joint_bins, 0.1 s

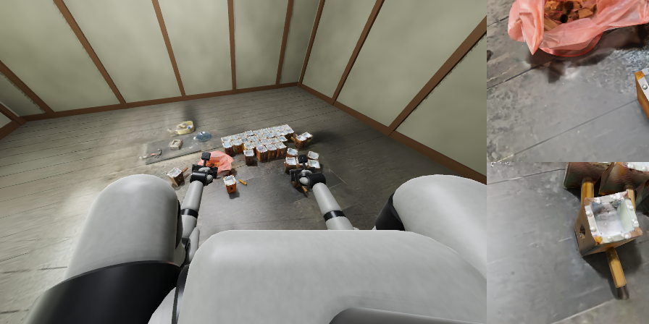R joints 7 15 0 -97 1 40 0, 581 -278 404, 72 -12 -68, 2 -98 20, 89. L joints 6 14 1 -98 0 40 0, 591 280 418, 74 12 -66, -1 -98 -20, 89. Torso joints 320. Base. Camera 66 59 1039, 69 0 -72, 0 -100 0

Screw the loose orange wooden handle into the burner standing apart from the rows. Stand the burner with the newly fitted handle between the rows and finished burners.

128 128 128 128 128 128 128 253 128 128 128 128 128 128 128 253 128 131 126 130
